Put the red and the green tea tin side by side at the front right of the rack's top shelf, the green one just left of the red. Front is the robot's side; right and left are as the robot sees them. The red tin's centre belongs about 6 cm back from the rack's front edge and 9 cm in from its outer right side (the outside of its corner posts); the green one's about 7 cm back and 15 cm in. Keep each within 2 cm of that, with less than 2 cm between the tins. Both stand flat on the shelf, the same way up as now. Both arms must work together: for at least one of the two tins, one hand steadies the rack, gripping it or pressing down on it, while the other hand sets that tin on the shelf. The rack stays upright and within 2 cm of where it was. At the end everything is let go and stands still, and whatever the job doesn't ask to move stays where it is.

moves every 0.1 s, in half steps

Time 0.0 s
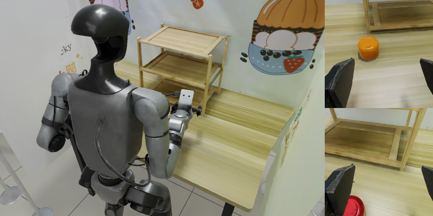C539 R529651442529529591595502469080e500640357 L458657459555532577581500442080e410636381

R487512491500492500500 L519506480500510500500
R470522483497484501500 L537512460500520500500
R460530478497476501500 L552518443499532502500
R455530478497470501500 L559518440499540502500
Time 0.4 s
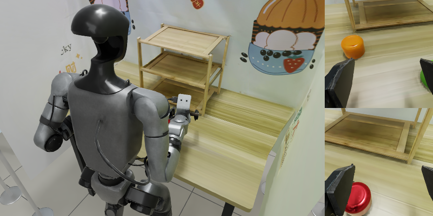C539 R524655439520531593598502478080e500639352 L465658453564532569573500432080e408635381

R467522486499478502500 L542514456499528502500
R470518488499480502500 L535514459497526501500
R471518486499480502500 L535512461499526502500
R473522482497480501500 L535514459499526502500
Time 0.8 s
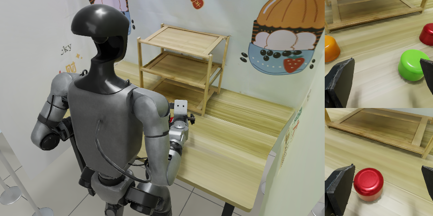C539 R519659436507532595600503491080e500637348 L471661445575534557561500421080e406635382

R479516488500486500500 L528510471499518502500
R483514489500488500500 L523508476499514502500
R487512491500490500500 L520508478499512502500
R489512490497492501500 L517510479499510502500
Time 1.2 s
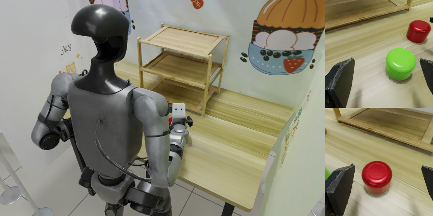C539 R516661435500532595600503498080e501636347 L475662441579534551554500416080e406635383

R491510491 L515508483499510502500
R491510491497496501500 L514504485500508500500
R490510493498496499500 L512506484500508500500
R490510493500494500500 L512506484499508502500
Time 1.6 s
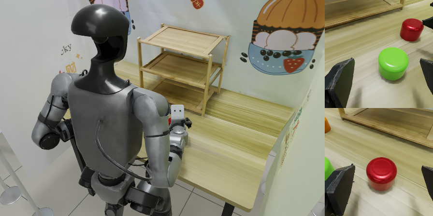C539 R514662434498532595600504501080e501635346 L478663439581534547550500414080e406635383

R493508492 L512504486499506502500
R496506494 L507504490
R500504496 L504502495
R500504496 L504500497
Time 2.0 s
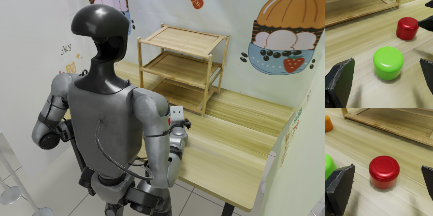C539 R513663433496532595600504502080e500635346 L479663438582535545549500413080e406636384

R500502496
R502502496
hold
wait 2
R499516511498500499492 L512514503500502500492
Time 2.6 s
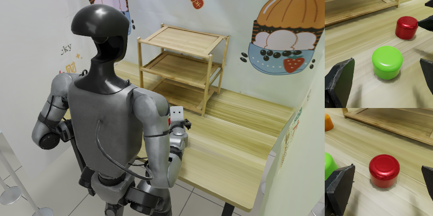C539 R513663433496532595600504503078e501635346 L479664437582535545548500412078e406636384

R498528521498500499492 L522528509501500498492
R497524521 L517528506
R496524518 L513528504
R496522518 L513526504
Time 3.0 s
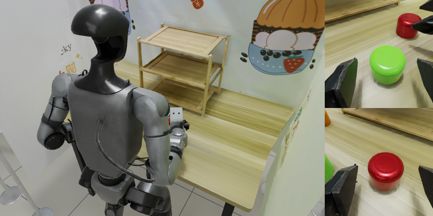C539 R513667436495533594600504503073e501637349 L482668439583534545548500412072e409638386

R496522518 L517526506
R497520516 L514522503
R497514512 L510516503
R497512512 L508514502
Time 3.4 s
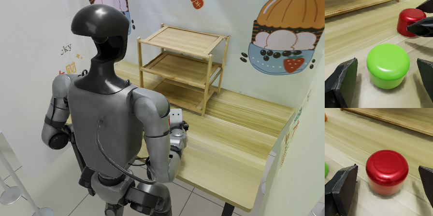C539 R513671438496533594600504503073e501638352 L485671439582535545548500412072e411640388

R497510512 L510514503
R496510513 L510514503
R496512513 L510514503
R497508512 L508510502
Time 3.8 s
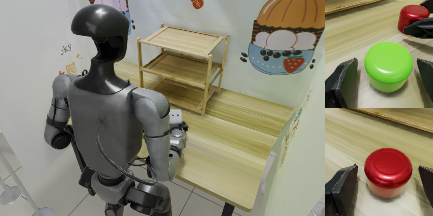C539 R512673440496533594600504503073e501639354 L486674440582535545548500412072e413641389

R496504507502500501469 L504506502500500500469
R496498505502500501469 L502502501500500500469
R496496505502500501483 L502500501500500500483
R496496505502500501491 L502500501500500500490
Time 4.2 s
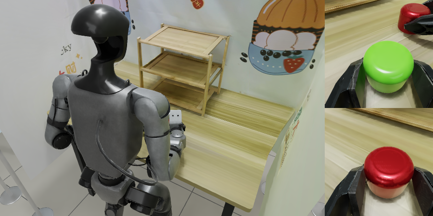C539 R512674440496533594600504503052e501639354 L486674440582535545548500412052e413641389

R496496505502500501491 L502500501500500500490
R498498504502500501491 L500500500500500500490
R498498504
R498498504
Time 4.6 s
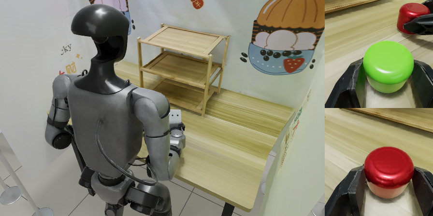C539 R512673441496533594600504503052e501639355 L486674440582535545548500412052e413641389

hold
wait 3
R505474504 L510482516
R506448510 L520464532
R512416517503492499490 L531440555502506496490
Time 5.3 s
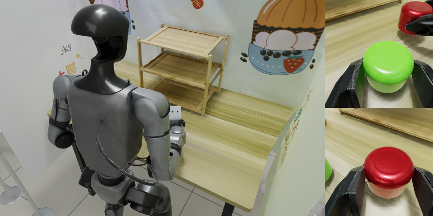C539 R512668442495532595600503504052e502639355 L489670443583535544547501412053e415643392

R514398518504488502490 L536428567502510492490
R514386520507482504490 L538420572502516487490
R511382519509478504490 L538418572503518484490
R513382520509474504490 L533408565504522482490
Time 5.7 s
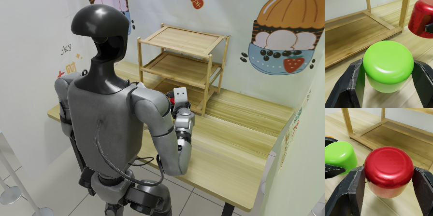C539 R515647447484527595599502516052e511637359 L498654456590525536537501407053e422646407

R514382518509472504490 L526404560503522481490
R515384519508474506490 L516398548501522480490
R516386517508474506490 L512390539502524479490
R518386518507478508490 L506382528502522479490
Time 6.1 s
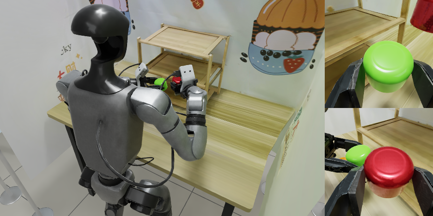C539 R516625452467519592594502533052e524632370 L503635463597513522522500402053e427643422

R522388518505480507490 L502376523501520480490
R524388519503486508490 L500374518500518482490
R527388522499492506490 L500372518499516484490
R533400532495502506490 L499374520499512488490
